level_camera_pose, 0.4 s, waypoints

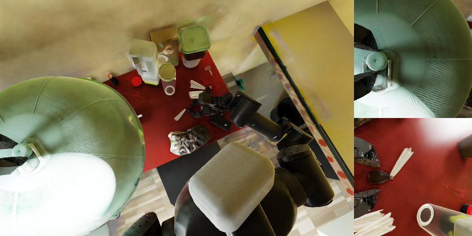R 84 938 236, -62 78 8, 13 0 99, 44. L -382 412 -4, 3 100 2, 66 0 -75, 37. Camera 958, 0 98 19, 100 0 0
R521735309438578508513500599044 L405603249503600502566500425037

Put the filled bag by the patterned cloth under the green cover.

R521735309438578508512500599000 L405603249503600502566500425000
